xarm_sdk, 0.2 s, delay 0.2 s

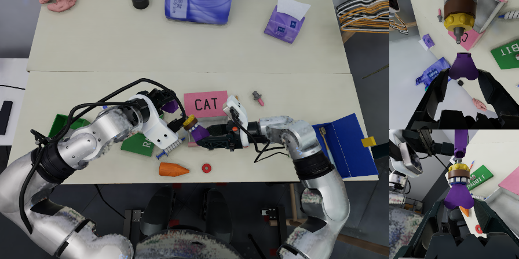R 277 18 180, -19 90 -40, 70 -16 -69, 51. L 337 127 218, 60 -28 -75, -50 60 -62, 51. Camera 146 34 691, 27 2 -96, 19 -98 3
right.set_servo_cartesian([277.2, 18.5, 180.0, -120.0, -37.0, 31.1])
right.set_gripper_position(525)
left.set_servo_cartesian([337.0, 127.5, 218.4, -140.5, 12.7, -129.9])
left.set_gripper_position(525)

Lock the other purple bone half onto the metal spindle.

right.set_servo_cartesian([277.1, 18.6, 180.4, -120.0, -37.0, 31.1])
right.set_gripper_position(102)
left.set_servo_cartesian([336.7, 122.1, 224.4, -139.2, 13.4, -130.2])
left.set_gripper_position(96)
